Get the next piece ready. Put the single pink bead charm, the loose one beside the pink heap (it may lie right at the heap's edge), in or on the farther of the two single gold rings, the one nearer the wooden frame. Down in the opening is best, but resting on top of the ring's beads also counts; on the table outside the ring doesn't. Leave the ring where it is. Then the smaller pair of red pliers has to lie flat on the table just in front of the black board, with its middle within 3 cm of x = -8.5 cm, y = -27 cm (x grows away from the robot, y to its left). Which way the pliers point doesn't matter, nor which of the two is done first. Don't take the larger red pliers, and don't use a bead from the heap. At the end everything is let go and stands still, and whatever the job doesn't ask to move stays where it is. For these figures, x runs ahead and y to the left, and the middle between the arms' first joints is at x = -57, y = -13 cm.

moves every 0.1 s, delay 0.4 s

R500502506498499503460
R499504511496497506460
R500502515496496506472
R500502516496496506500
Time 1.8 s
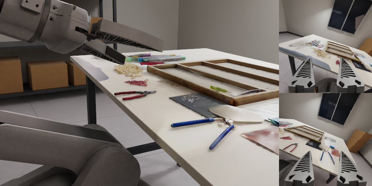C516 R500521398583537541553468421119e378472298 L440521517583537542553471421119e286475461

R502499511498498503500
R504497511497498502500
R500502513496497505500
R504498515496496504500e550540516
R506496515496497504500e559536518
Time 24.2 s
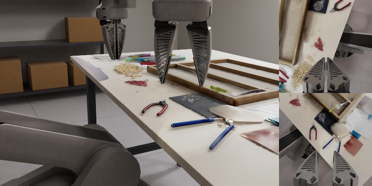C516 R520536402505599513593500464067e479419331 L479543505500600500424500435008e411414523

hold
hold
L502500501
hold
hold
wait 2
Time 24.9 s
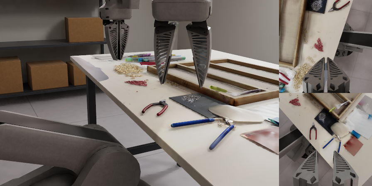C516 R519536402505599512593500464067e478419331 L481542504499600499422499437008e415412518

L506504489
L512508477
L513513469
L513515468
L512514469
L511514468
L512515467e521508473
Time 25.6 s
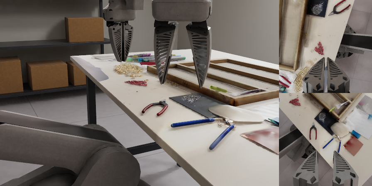C516 R519536402505599512593500464067e478419331 L486544498500600500422500437008e419414515

L511514469e520506471
L509507481
L507507483
L506509483
L505509481
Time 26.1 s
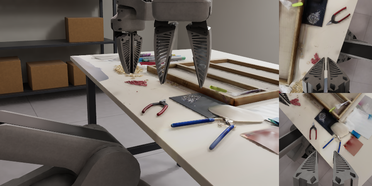C516 R519536402505599512593500464067e478419331 L493550483500600500422500437008e428419505

L503507486e508501483
L502508489e506499485
L506505492
L503505493
L499505495
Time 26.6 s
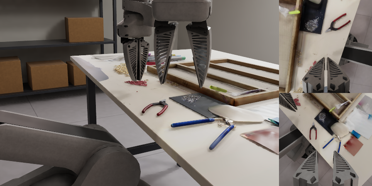C516 R519536402505599512593500464067e478419331 L496554476499600500422499437008e433422498

L498505497
L498506497e502498494
L499506497e502498493
L503503497
L500504498
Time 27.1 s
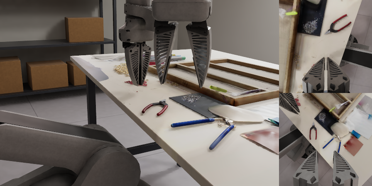C516 R519536402505599512593500464067e478419331 L498556474500600500422500437008e435423493

L498504498
L498503498
L498502498
L498501498
L498501498
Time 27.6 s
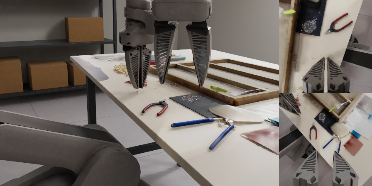C516 R519536402505599512593500464067e478419331 L498558474500600500422500437008e435423492

L498501498
L498501498
hold
hold
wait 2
L499502499
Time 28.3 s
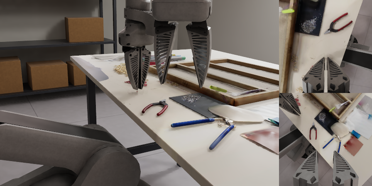C516 R519536402505599512593500464067e478419331 L497558474499600500422499437008e435423492

L499504499
L499505498
L499503499
L500502499
L500502499
L501503499
L501502500e501497495
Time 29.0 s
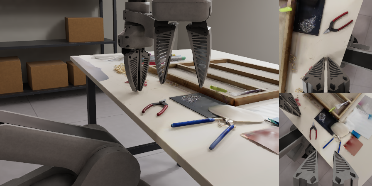C516 R519536402505599512593500464067e478419331 L497560473499600500422499437008e436424492

Le501497495
hold
hold
hold
hold
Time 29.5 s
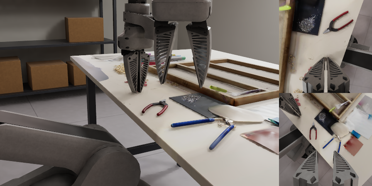C516 R519536402505599512593500464067e478419331 L497561473499600499422499437008e436424491

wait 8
L501502500
L501502500
L501502500
L501502500
L501502500501501499495
L501502500501501499495
L499502498
L499499499
hold
hold
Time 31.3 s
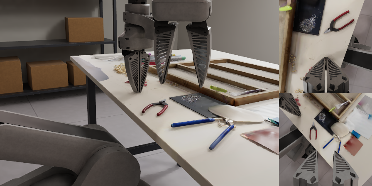C516 R519536402505599512593500464067e478419331 L497561474500600501422500438001e436424491

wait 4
L501490502
L501481505
L505483520
L508489533
L509494529
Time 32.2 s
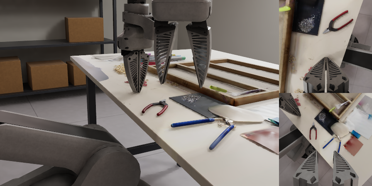C516 R519536402505599512593500464067e478419331 L497560473500600500422500438001e435422492

L510495528
L510496534
L510495535
L510495533
L510496532
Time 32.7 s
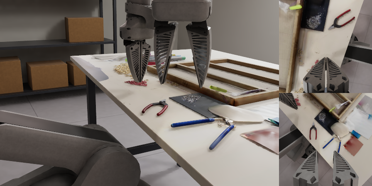C516 R519536402505599512593500464067e478419331 L498555484499600500422499438001e434419494

L509496529
L507497524
L505498520
L504499516
L503500514
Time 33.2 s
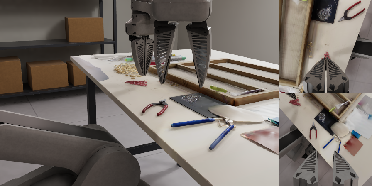C516 R519536402505599512593500464067e478419331 L502553499499600500422499438001e433420497

L503501512e500506505
L502501510
L500501509
L501500510
L502501509
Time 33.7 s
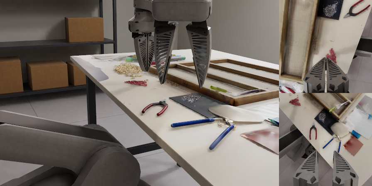C516 R519536402505599512593500464067e478419331 L504551505500600500422500438001e433421498

L501501508
L501501507
L501501506
L501501505
L500501504
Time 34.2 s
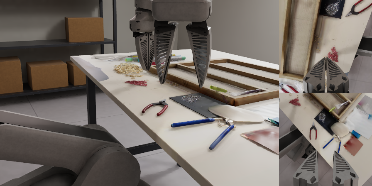C516 R519536402505599512593500464067e478419331 L504551508500600500422500437001e433422499

L500501504
L500501503
L500501503
L500501502
hold
hold
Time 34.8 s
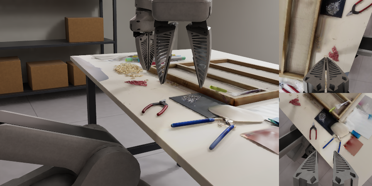C516 R519536402505599512593500464067e478419331 L504551509500600500422500437001e433423499

hold
L501507500
L501512500
L501513500
L501508499
L501507499
L501506499
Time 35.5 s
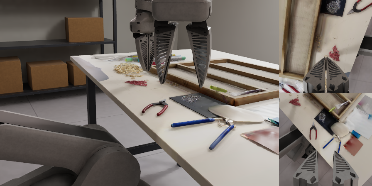C516 R519536402505599512593500464067e478419331 L505554509500600500422500438001e433424499

L501506499
L502505500
L502504500
L501504499
L500504499
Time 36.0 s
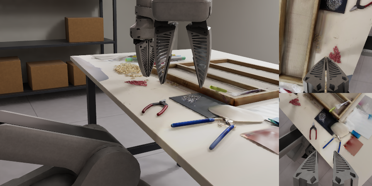C516 R519536402505599512593500464067e478419331 L505558509500600500422500438001e434427498

L501504500
L501502500
hold
hold
hold
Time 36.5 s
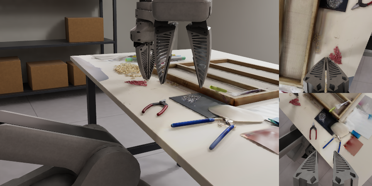C516 R519536402505599512593500464067e478419331 L505560509500600500422500438001e434428498

L501500499500500500509
L500500499500500500509
L500500499500500500506
hold
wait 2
L500490501
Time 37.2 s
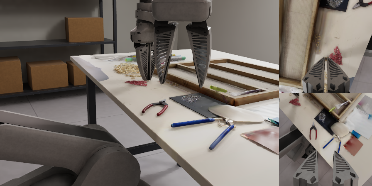C516 R519536402505599512593500464067e478419331 L505560509500600500422500438008e434428498

L499481501
L495474506
L492471510
L491471513
L491473513
L494484508
L498493503
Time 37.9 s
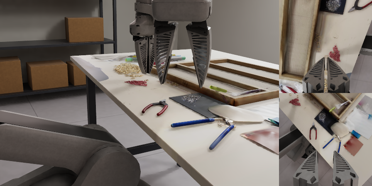C516 R519536402505599512593500464067e478419331 L503552511500600501421500438008e432423500

hold
hold
hold
hold
hold
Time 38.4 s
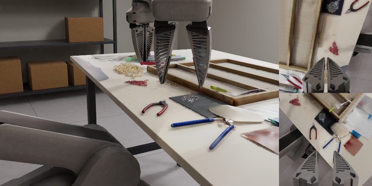C516 R519536402505599512593500464067e478419331 L502545514500600501422501438008e429417503

hold
hold
hold
hold
hold
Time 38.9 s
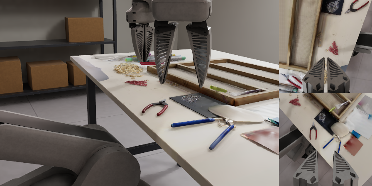C516 R519536402505599512593500464067e478419331 L501545514500600501422500438008e429417503

hold
hold
hold
hold
hold
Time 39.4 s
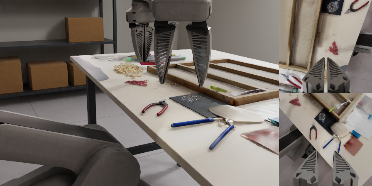C516 R519536402505599512593500464067e478419331 L501545514500600500422500438008e429417503

done
